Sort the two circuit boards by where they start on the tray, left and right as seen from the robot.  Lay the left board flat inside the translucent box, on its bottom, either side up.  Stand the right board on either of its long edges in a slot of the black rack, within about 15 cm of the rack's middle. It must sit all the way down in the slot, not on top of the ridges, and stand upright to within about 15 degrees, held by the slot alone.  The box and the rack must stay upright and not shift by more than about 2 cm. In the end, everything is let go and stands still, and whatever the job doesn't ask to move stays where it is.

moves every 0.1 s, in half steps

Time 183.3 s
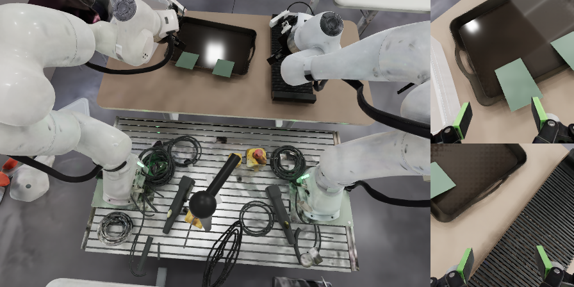C568 R565697429483586548579482559084e609586306 L460691437524583550583509444084e402588314

L513514509488492503500
L526526518476484506500
L536534527471482509500
L532534525471482509500
L521540516471482509500
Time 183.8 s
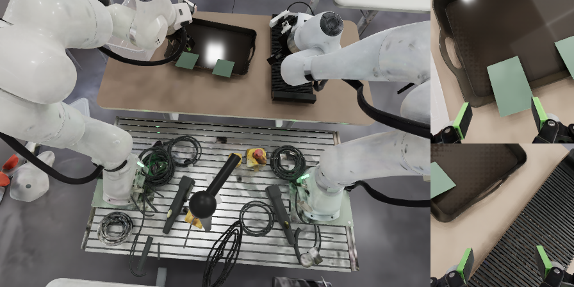C568 R565697429483586548579482559084e609586306 L466699440514593533589503455084e409588326

L521540516473482510500
L517544515473482510500
L513546513473482508500
L507526507482490504500
L506522505486490503500
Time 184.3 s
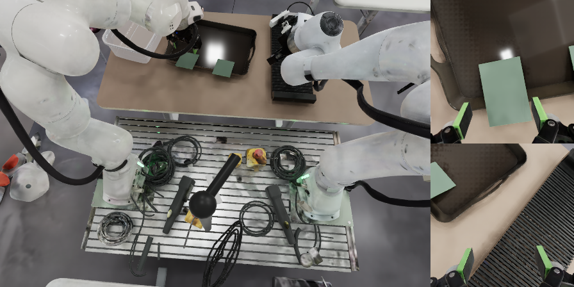C568 R565697429483586548579482559084e609586306 L469709443505599514595500468084e415591342

L504524498484488505500
L506530503482490506500
L507518509490494503500
L502510502494496501500
L500510498494498501500
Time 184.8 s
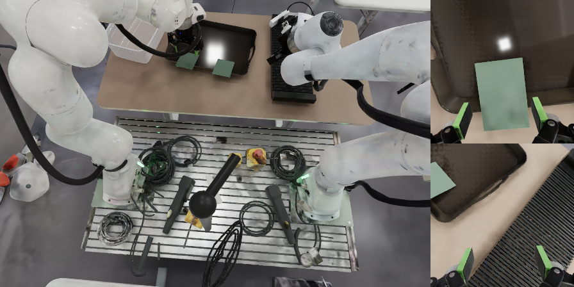C568 R565697429483586548579482559084e609586306 L470714443501600504597500474084e418593349

L502516500494498501500
L502516504496498502500
L502514500496496502500
L500512500
L502510502496498500500
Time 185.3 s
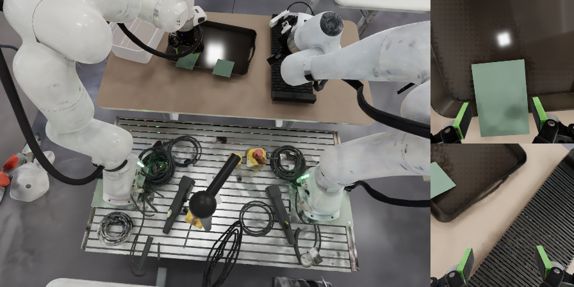C568 R565697429483586548579482559084e609586306 L470718443500600500597500476084e419594352

L500504502
hold
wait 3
L500504500
L500510500
L500514502
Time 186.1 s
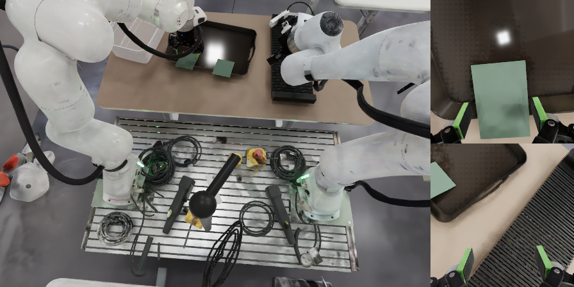C568 R565697429483586548579482559084e609586306 L470719443500600499597500477084e419595353

L502514502
L500514502
L500514502
L500518502
L500518502
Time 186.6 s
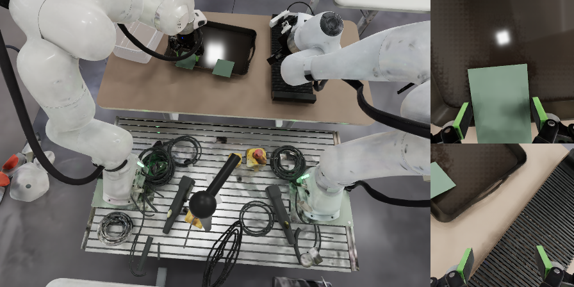C568 R565697429483586548579482559084e609586306 L470723443500600499597500477084e420596355

L500516502
L500516502
L500510502
L500506502
hold
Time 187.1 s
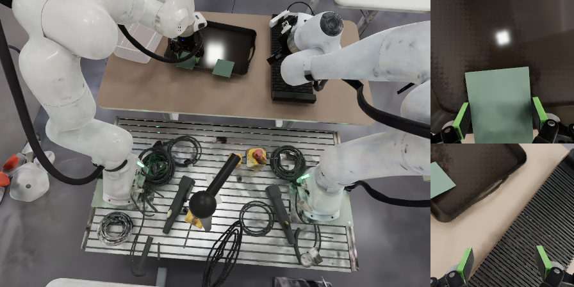C568 R565697429483586548579482559084e609586306 L470725443500600499597499476084e420596356

hold
L500500502502500500460
L500500500500500500460
R478500496501504492460 L500500498500500500460
R457500492503506484460 L500500498500500500460
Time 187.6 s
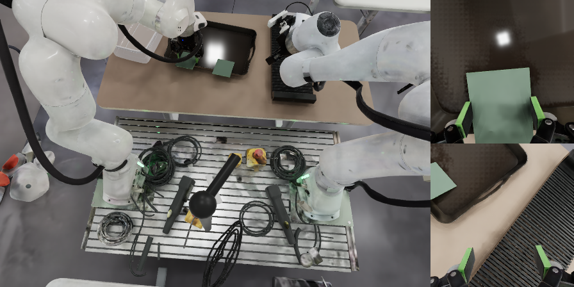C568 R564697428485586549579481558082e608586305 L470725443500600500597500476080e420596356

R443500491502508478460 L500488498500500500460
R449500494502510478461 L500476498500500500460
R453498496502510478470 L492450505
R451500494502508480478 L485434511
R470500499503506488487 L485450511
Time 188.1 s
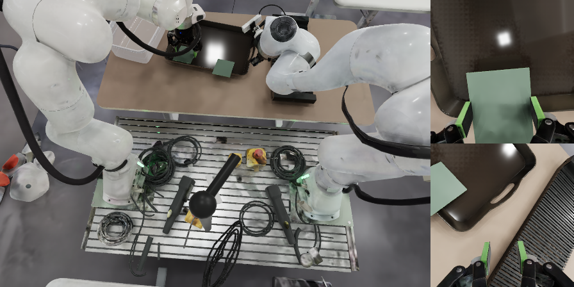C568 R549697425506586551578464552036e596587304 L468715445500600500597500477080e418594351

R474502500503504490500 L479456514502502498490
R474504498501504488500 L475454518506502497490
R463500495501506486500 L464434525510502497490
R478496500501504490500 L479458512
R478502500501504490500 L477472514504502498490
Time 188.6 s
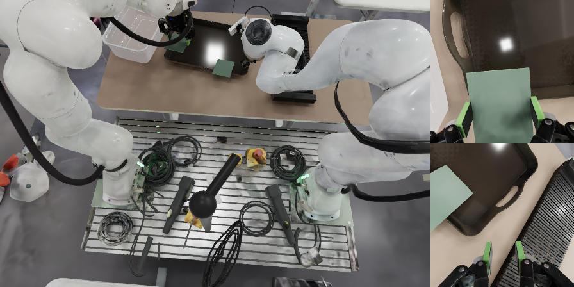C568 R543697424516584552575456549033e594588309 L462704449501600505597501475080e415592345

R470504497501506488500 L468470527506502497490
R459500495503506486500 L459456534508502495490
R460498497503506484500 L462464525506502497490
R455504494502508482500 L466478523504502498490
R443504493502510480500 L459482532506502497490
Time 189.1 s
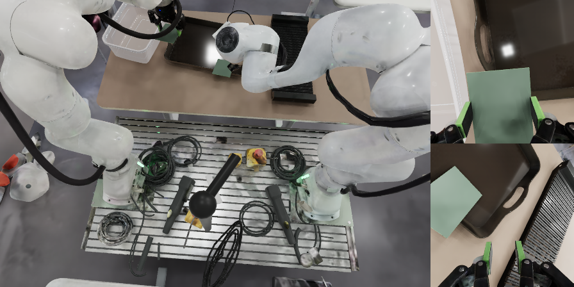C568 R532698422530580552571445544033e594590322 L452697456502599511597500474080e412591343

R444502497504510478500 L455482534508502497490
R447504495504508478500 L457486532508502497490
R445504493502508480500 L457490532506502497490
R445502493502508480500 L455492532506502495490
R445504495504508478500 L457494534508502495490
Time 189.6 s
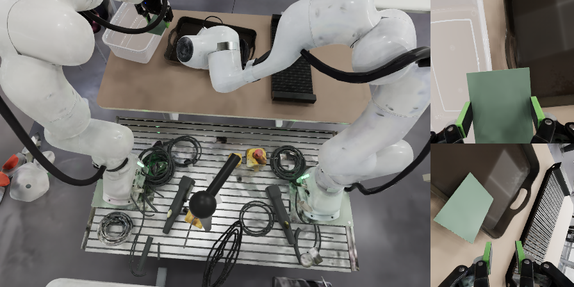C568 R520699419546573551563433539033e590599347 L441694464504599516596500474080e411591344

R445510495504508478500 L457498536508502497490
R445510495502510478500 L457500534506502497490
R448510497502510480500 L457500536506502497490
R445512495502508478500 L455500536508502497490
R447518495502506480500 L457500536508502497490
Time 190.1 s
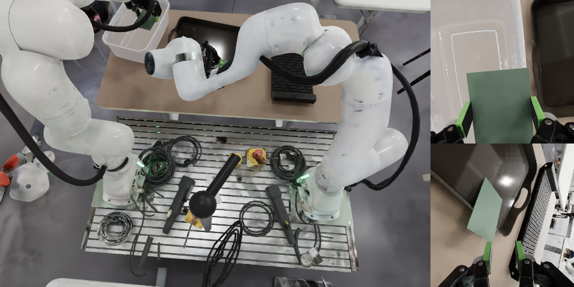C568 R506702417563561549551421533033e570617356 L428694472506597522596501473080e409592347

R449520496502508480500 L457500534508502497490
R470512501503506490500 L476500522
R478516502 L480500520
R484518501 L480500520502502498490
R480526502 L470500525
